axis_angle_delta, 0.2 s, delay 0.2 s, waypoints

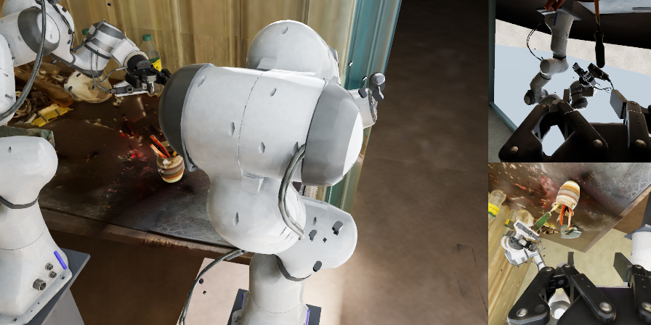R 314 -135 283, 15 86 -49, -94 -2 -33, 61. L 524 164 265, -64 -77 -7, 77 -62 -17, 62. Camera -520 -370 897, 76 20 -62, 26 -97 0

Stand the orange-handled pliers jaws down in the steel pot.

right position: -0.1 0.0 0.0; rotation: 0.39 0.65 0.65 0.3; gripper: 6.1
left position: 1.2 1.0 -0.4; rotation: -0.80 0.32 -0.50 1.4; gripper: 6.2
